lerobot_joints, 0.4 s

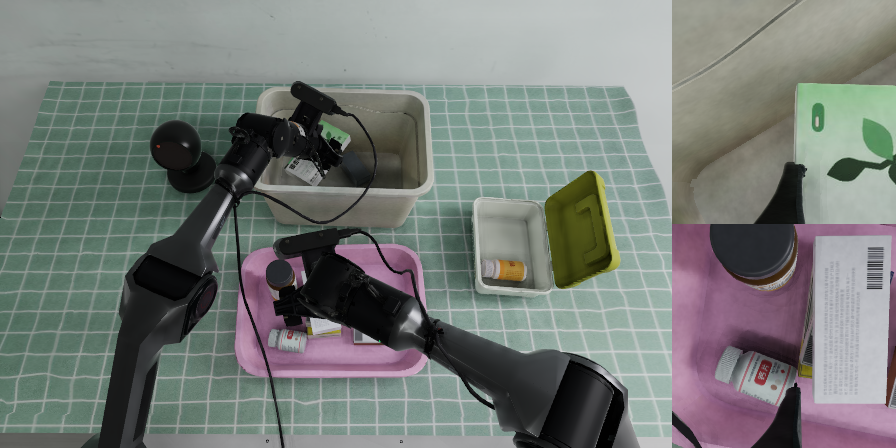R joints 58 104 -87 -11 67 47, 246 18 149, 25 7 -97, 24 -97 -1, 73. L joints -23 137 -131 -11 50 17, 563 27 119, 50 -36 -79, -58 -81 0, 61. Camera 5 -3 862, 46 0 -89, 0 -100 0
{"right_j1.pos": 57.7, "right_j2.pos": 104.0, "right_j3.pos": -87.2, "right_j4.pos": -11.4, "right_j5.pos": 66.8, "right_j6.pos": 47.5, "right_grip.pos": 73, "left_j1.pos": -22.7, "left_j2.pos": 137.2, "left_j3.pos": -131.0, "left_j4.pos": -11.2, "left_j5.pos": 49.7, "left_j6.pos": 17.0, "left_grip.pos": 61}

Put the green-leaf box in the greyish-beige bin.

{"right_j1.pos": 57.7, "right_j2.pos": 104.1, "right_j3.pos": -87.2, "right_j4.pos": -11.4, "right_j5.pos": 66.8, "right_j6.pos": 47.5, "right_grip.pos": 73, "left_j1.pos": -22.0, "left_j2.pos": 142.5, "left_j3.pos": -133.6, "left_j4.pos": -14.4, "left_j5.pos": 54.7, "left_j6.pos": 30.0, "left_grip.pos": 56}
